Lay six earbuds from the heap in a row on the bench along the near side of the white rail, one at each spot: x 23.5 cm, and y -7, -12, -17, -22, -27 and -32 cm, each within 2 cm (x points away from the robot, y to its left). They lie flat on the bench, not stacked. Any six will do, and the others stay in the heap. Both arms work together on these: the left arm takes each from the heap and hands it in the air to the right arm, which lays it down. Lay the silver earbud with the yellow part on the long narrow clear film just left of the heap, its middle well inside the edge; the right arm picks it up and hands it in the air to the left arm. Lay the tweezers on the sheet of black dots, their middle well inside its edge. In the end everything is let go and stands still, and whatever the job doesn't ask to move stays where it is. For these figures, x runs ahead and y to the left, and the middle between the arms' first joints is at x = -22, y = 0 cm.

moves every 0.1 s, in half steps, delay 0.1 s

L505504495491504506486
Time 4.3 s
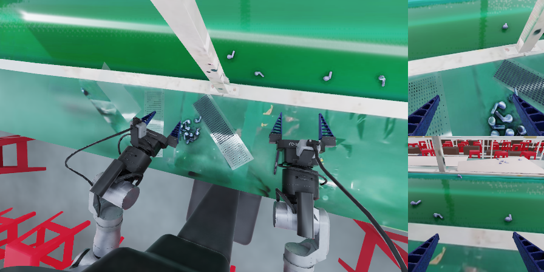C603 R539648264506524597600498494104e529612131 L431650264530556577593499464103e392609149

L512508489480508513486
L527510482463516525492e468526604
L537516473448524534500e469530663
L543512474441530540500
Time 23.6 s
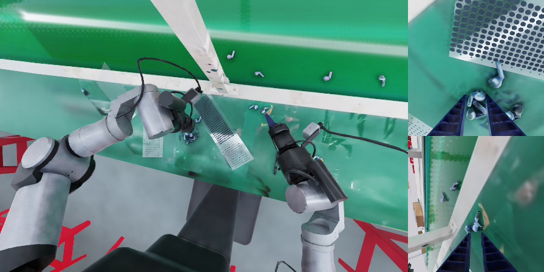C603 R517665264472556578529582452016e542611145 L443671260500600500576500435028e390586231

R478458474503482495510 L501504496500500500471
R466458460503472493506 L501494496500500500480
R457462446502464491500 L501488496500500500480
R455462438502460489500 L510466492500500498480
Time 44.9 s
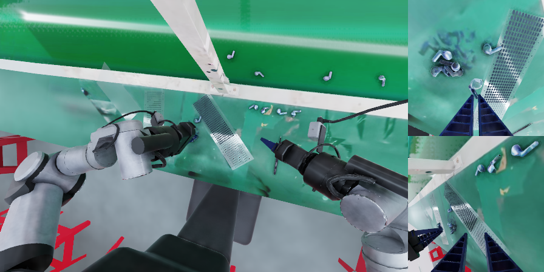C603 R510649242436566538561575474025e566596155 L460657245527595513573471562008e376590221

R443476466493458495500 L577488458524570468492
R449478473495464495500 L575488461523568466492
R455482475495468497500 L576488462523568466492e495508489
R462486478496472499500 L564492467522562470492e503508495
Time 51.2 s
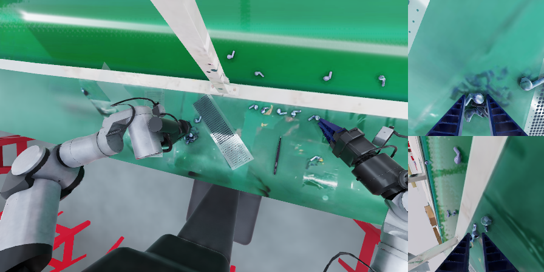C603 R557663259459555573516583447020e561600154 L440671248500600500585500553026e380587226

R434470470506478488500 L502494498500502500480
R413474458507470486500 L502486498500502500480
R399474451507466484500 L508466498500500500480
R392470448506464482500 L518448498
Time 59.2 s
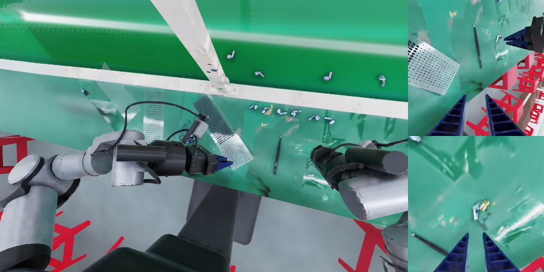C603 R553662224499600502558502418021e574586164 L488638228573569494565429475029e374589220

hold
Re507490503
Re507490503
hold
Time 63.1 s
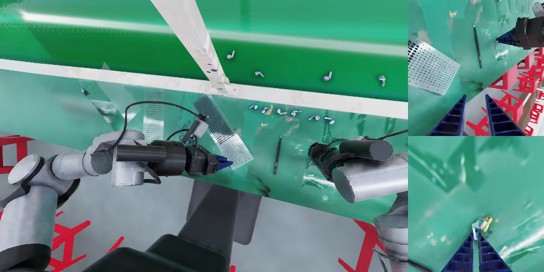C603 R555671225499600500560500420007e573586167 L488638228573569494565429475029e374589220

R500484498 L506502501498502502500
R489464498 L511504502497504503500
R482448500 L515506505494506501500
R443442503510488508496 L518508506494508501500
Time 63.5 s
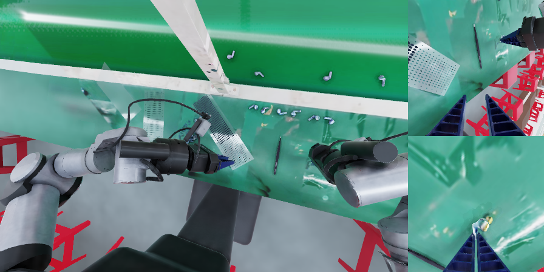C603 R554666225499600499559500419005e574585166 L489639228572569491566429475029e376589221

R408444502516478517496 L518508508495508503500
R378456497527462531496 L518508506493508504500
R367464499537450539496 L518508506495508503500
R363468494540446542496 L518508508495506503500
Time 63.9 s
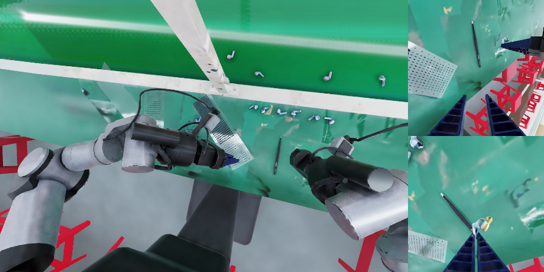C603 R533656226481597513573523436005e575584161 L493641230570570483565429475029e382590225

R364466496541446544496 L518508506495506503500
R375470493538450541496 L513506505497506503500
R388474494535454537496 L509504502496504501500
R427484496522470526496 L506502501
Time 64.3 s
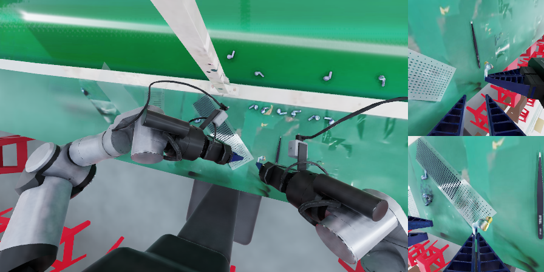C603 R502648225441576525576563486005e573588152 L496642231568570478566429475029e387590228

R463494498511486514496
R486498501506494507496
R496502499
hold
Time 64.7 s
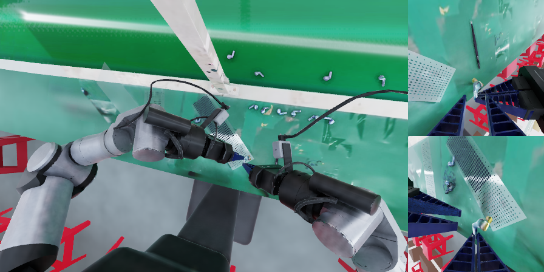C603 R498647225434571525572569494005e571591151 L496642231568570478566429476029e388590228

hold
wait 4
L505506497
L511510495
L519518492
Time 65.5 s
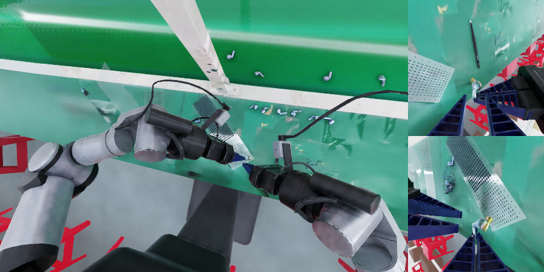C603 R498647225434571525572569494005e571591151 L498643230568570477565429475029e389591228

L524524490
L523524491
L521522493
L512514497500500502471
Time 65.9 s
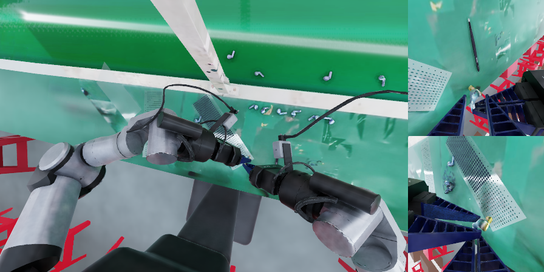C603 R498647225434571525572569494005e571591151 L502648228568570477565429475029e393593227

L504506501500500500471
L503502503500500500485
L500502502500498500485
L500500502500498500485
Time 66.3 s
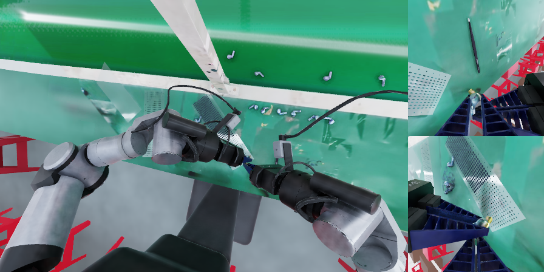C603 R498647225434571525572569494005e571591151 L503649228567570477566429475016e394594227

hold
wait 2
R498498498500500500520
R500498498500500500520
R509490496500500500513 L496502501
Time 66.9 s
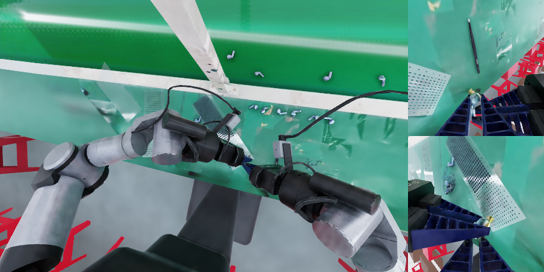C603 R498647225434571525572569494016e571591151 L503648228567570477566429475016e394594227

R519482494 L492502502
R528484496499500494500 L476504510500496500490
R532492497499502488500 L460504515498494500490
R538506504499502478500 L432508524496490501490
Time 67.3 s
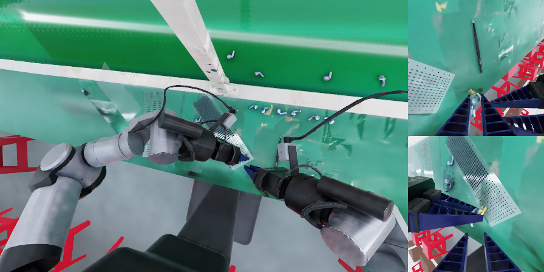C603 R501644223436573525574567493023e573588151 L500649230568570478566429477016e391593226

R540522505497502468500 L413510532496486501490
R545530508497502462500 L388518540497482503490
R549532509497502458500 L375518545495482503490
R550532511496504456500 L365520547495480503490
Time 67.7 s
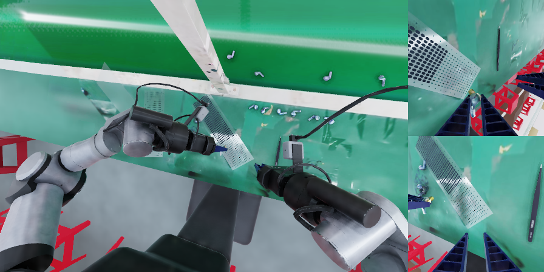C603 R513650225460589524590543489023e574586157 L476652238569571484570429487016e374589219

R548532512496502456500 L364520551495478503490e428480444
R545530510497502458500 L362522550493476504490e441484446
R547530510497504458500 L362520552493476504490
R539526508496502466500 L360522550495478503490
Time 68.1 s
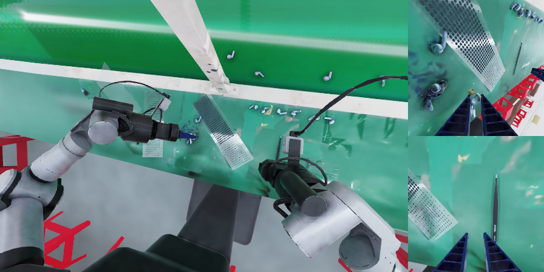C603 R523657227491597522598512485023e572588166 L448656248570571492572430502016e361585210

R528520506496502474500 L362522552495478503490
R520512506499502486500 L365522549493478504490
R509506504 L371520547495478503490
R507502503 L392518539497482503490
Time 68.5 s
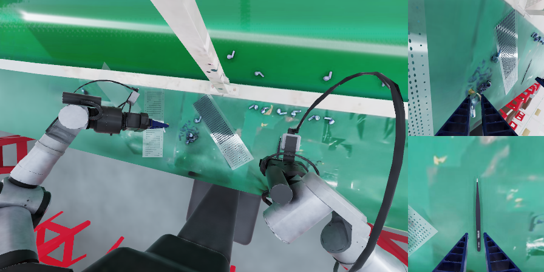C603 R526660227502598520599501485023e569589171 L424660257569572498572432513016e356581206

R506500501e507486511 L413514532497486503490
R505500503e509484512 L444516523498490500490
R503500503 L465518518500492500490e515520505
L485520507
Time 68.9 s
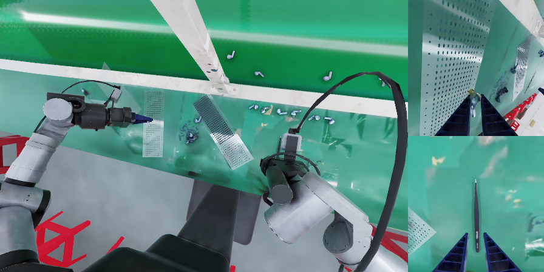C603 R527660227502598520599501485023e571587172 L408664262568573503571433521016e356582206

R505500503 L497520505
R505500503 L502516502
R503500503 L502510502
Re504490509 L500504500
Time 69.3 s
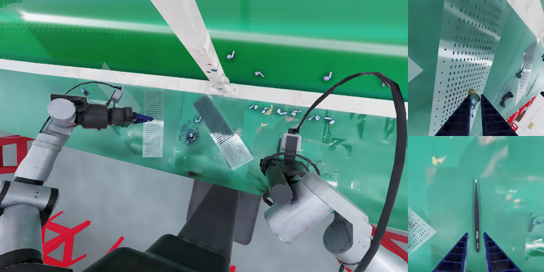C603 R527660227502598520599501485023e571587172 L406668263568573504571433523016e359585206

Re504490509
R505500503
R504500501
R504500501
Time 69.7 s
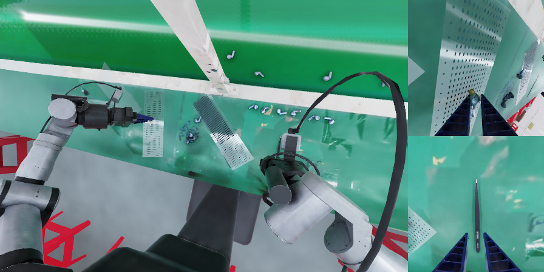C603 R527660227502598520599501485023e571586173 L406668263568573504571433523016e359585206

hold
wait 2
R502506500500500498500 L502500500500500500514
R502512500 L500500500500500500506
R500522498 L496494499
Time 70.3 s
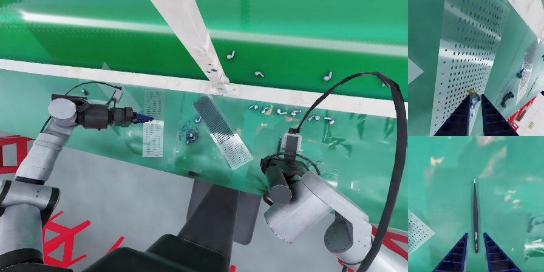C603 R527661227503598520599500485023e571586172 L407668263568573504571433522023e359585206

R499530496 L490490500
R499536494 L482482500
R500536498 L478478501
R502532498 L482474500
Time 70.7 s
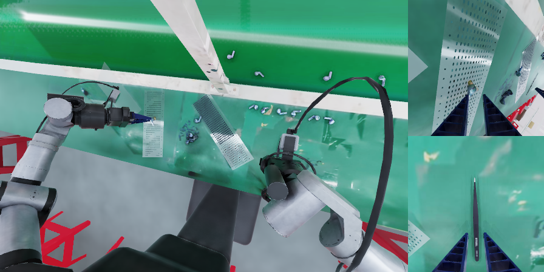C603 R527667227503598521599500485023e570588171 L404665263568573503571433522022e357583206

R502528498 L487470499
R500518500 L485454497
R500508500 L483440498
R500504500500498500477 L479438499
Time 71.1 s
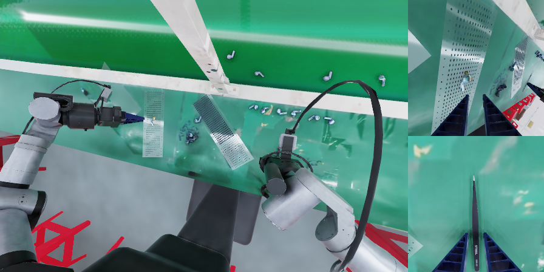C603 R527671227503598520599500485023e569590171 L401657263568573504571433522022e354579204

R500502500500498500477 L479442497
R502500500500500498490 L478450495
L481454496
R498482502 L489472496
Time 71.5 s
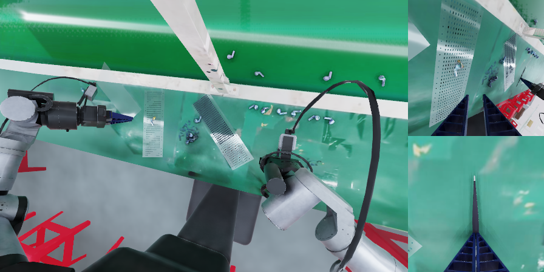C603 R527671227503598520599500485004e569590171 L396645262568573504571433522021e349571202

R497466503 L496488499
R473460516502492502497 L498496498
R453460527502486500497
R412476546502474500497
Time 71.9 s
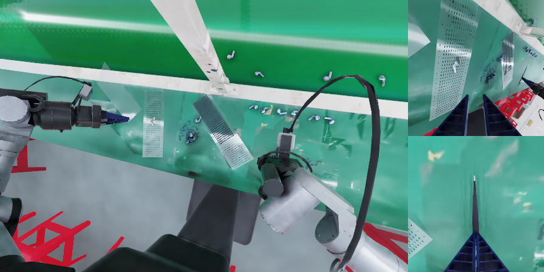C603 R522664229503598520599499489004e565590177 L396643262568573503571433522021e348569201

R387492560500466500497
R378500567500464500497
R377502571500464500497
R374504569500464500497
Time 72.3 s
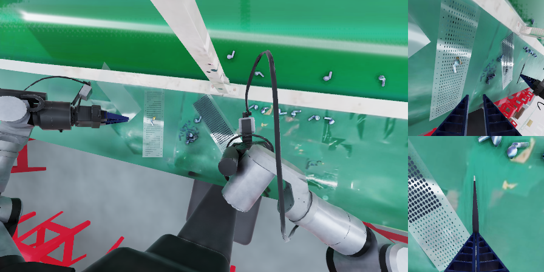C603 R497663242496598520599500516004e550592193 L396643262568573504571433522021e348569201

R376502569500464498497
R400504555500472498497
R422506546500478498497
R461516525500488498497
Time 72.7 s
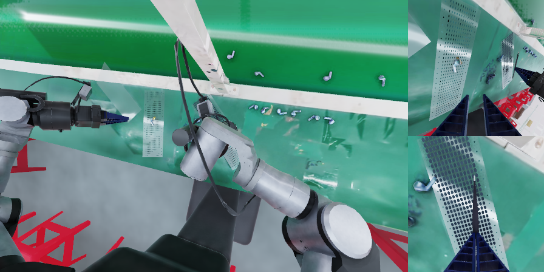C603 R476664253492598519593500536004e532591205 L396643262568573504571433522021e348569201

R484520512
R499524504
R498524500e499494504
R502520500e503492505
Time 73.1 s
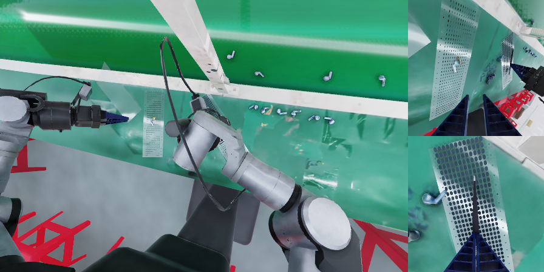C603 R472669255492598519592500539004e526590207 L396643262568573504571433522021e348569201

R505512503
R502506500
R500502500
hold
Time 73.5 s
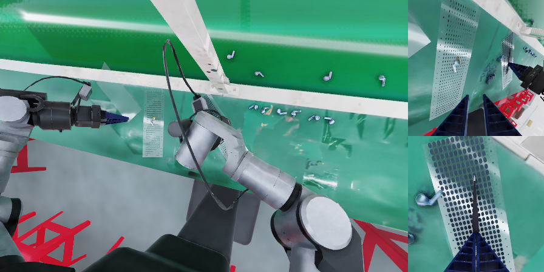C603 R472670256492598519592500539004e527589208 L396643262568573504571433522021e348569201

hold
R498500500500498500521
R498500500500498500521
R498500500500498500514
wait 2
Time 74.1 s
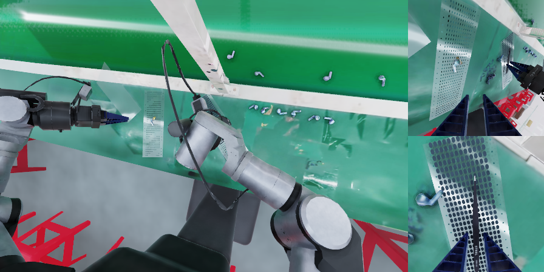C603 R472670256492598519592500540023e527589208 L396643262568573504571433522021e348569201

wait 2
R500496498
R500492498
R500472500
R500454502
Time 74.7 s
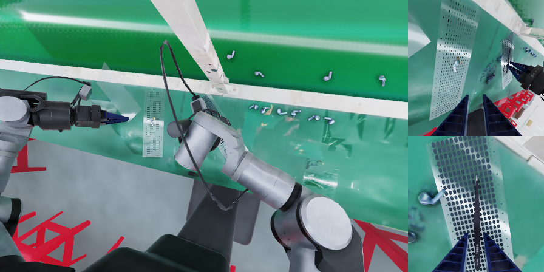C603 R472668255492598518592500540023e528588208 L396643262568573504571433522021e348569201

R507442494
R515438484
R526450470e549480501
R534462460e558484493
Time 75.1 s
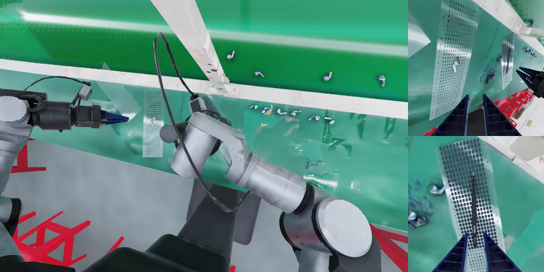C603 R474658253492598519592500540023e532586209 L396643262568573504571433522021e348569201

R543474453
R540478450
R530484460
R519488473
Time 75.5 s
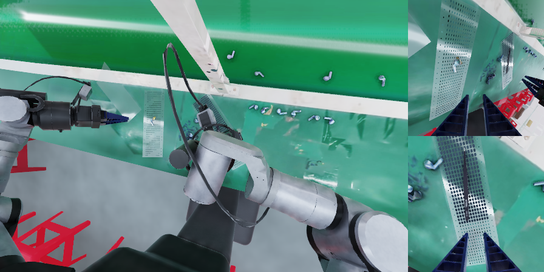C603 R483653244492598519592499540023e543584206 L396643262568573504571433522021e348569201

R509494486e516488500
R503498495e509488504
hold
hold
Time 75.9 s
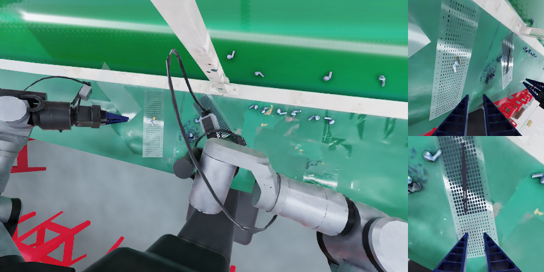C603 R484652241492598519592500540023e546582206 L396643262568573504571433522021e348569201

hold
hold
hold
hold
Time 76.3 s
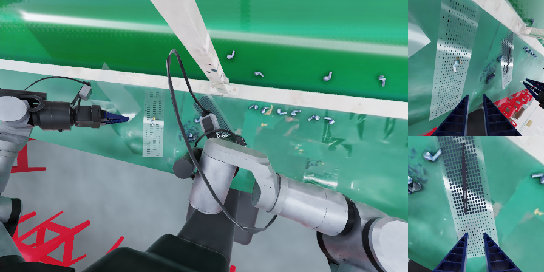C603 R484652241492598519592500540023e546582206 L396643262568573504571433522021e348569201

hold
hold
hold
hold
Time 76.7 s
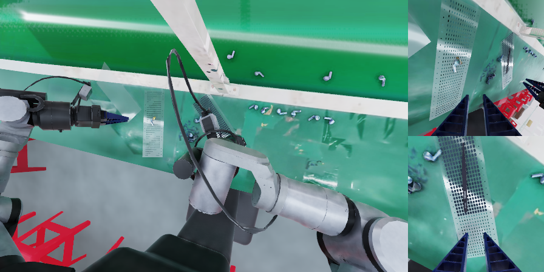C603 R484652241492598519592500540023e546582206 L396643262568573504571433522021e348569201

hold
hold
hold
hold
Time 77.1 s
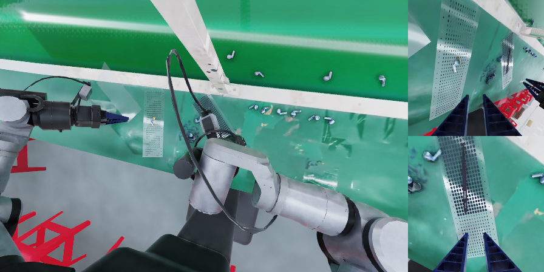C603 R484652241492598519592500540023e546582206 L396643262568573504571433522021e348569201

done
